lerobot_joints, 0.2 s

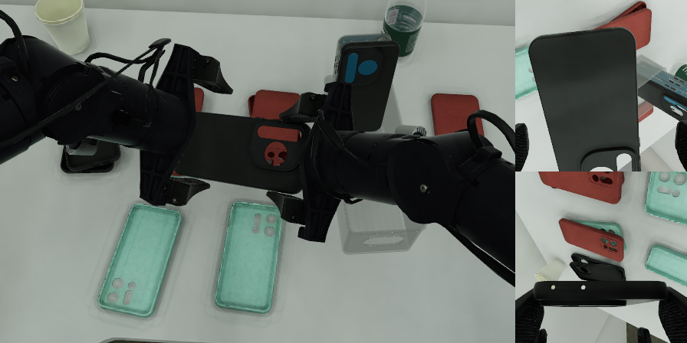R joints 36 89 -60 21 24 107, 324 -37 200, 47 51 -72, -86 10 -49, 79. L joints -35 92 -72 -6 40 -105, 340 52 208, 41 -41 -82, 85 -17 51, 98. Camera 20 -28 691, 50 4 -86, 8 -100 0
{"right_j1.pos": 36.1, "right_j2.pos": 89.1, "right_j3.pos": -59.8, "right_j4.pos": 21.3, "right_j5.pos": 23.8, "right_j6.pos": 107.0, "right_grip.pos": 79, "left_j1.pos": -35.3, "left_j2.pos": 91.9, "left_j3.pos": -72.3, "left_j4.pos": -6.2, "left_j5.pos": 39.7, "left_j6.pos": -104.9, "left_grip.pos": 99}

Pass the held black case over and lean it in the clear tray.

{"right_j1.pos": 33.1, "right_j2.pos": 89.9, "right_j3.pos": -63.8, "right_j4.pos": 18.9, "right_j5.pos": 28.4, "right_j6.pos": 97.6, "right_grip.pos": 68, "left_j1.pos": -27.4, "left_j2.pos": 96.0, "left_j3.pos": -76.5, "left_j4.pos": -3.8, "left_j5.pos": 46.8, "left_j6.pos": -85.2, "left_grip.pos": 100}
